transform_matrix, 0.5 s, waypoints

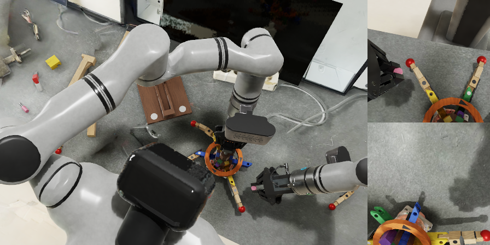R 247 -137 146, -17 46 -87, -77 -62 -18, 11. L 299 -23 170, -25 -7 -97, -30 95 1, 24. Camera 2 -65 1013, 32 19 -93, 51 -86 0
right matrix: 0.619 -0.766 -0.171 0.247 -0.637 -0.618 0.461 -0.137 -0.459 -0.176 -0.870 0.146; gripper: 0.011
left matrix: -0.920 -0.302 -0.251 0.299 -0.293 0.953 -0.072 -0.023 0.261 0.007 -0.965 0.170; gripper: 0.024

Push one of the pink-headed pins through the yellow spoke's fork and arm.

right matrix: 0.455 -0.828 -0.326 0.253 -0.619 -0.558 0.553 -0.088 -0.640 -0.050 -0.767 0.144; gripper: 0.000
left gripper: 0.000
